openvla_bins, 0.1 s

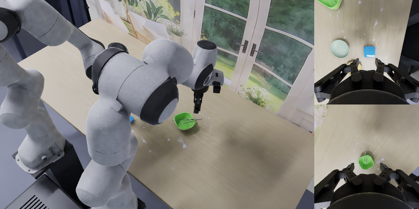R 173 -2 1231, 0 63 77, -12 77 -63, 85. L -153 -7 1306, -1 63 78, -63 60 -49, 54. Camera 1122, 0 -64 -77

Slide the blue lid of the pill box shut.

128 128 128 128 128 128 255 128 128 128 128 129 128 255
